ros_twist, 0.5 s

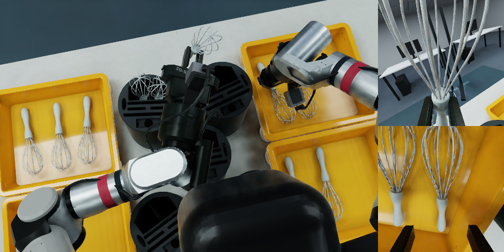R 464 -282 82, 11 -3 -99, -17 98 -5, 63. L 472 -42 352, 93 -38 1, -36 -89 -28, 13. Camera 146 41 1097, 23 -5 -97, -21 -98 0

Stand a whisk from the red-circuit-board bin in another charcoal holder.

right_twist: {linear: {x: 0.000, y: 0.000, z: 0.000}, angular: {x: 0.00, y: 0.00, z: 0.00}}
right_gripper: {position: 0.063}
left_twist: {linear: {x: -0.039, y: -0.034, z: -0.061}, angular: {x: -0.53, y: 0.50, z: 0.36}}
left_gripper: {position: 0.000}
